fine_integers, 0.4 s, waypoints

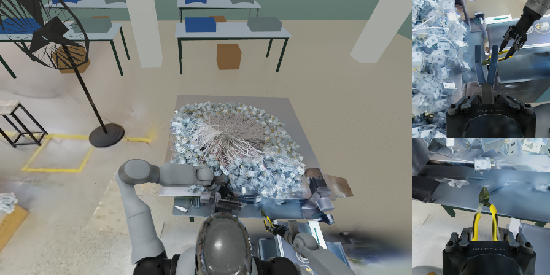R 321 -362 35, 56 26 -79, 23 -96 -15, 52. L 409 -128 210, 1 -63 -78, -99 9 -9, 20. Camera -129 46 1280, 69 0 -72, 2 -100 2
32076,-36220,3501,-27690,-2600,-9052,5174,40923,-12850,20997,17300,-19652,7024,2003

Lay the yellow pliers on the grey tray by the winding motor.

35263,-31213,1321,-29627,-2151,-8589,1146,40922,-12837,20972,17305,-19641,7034,0
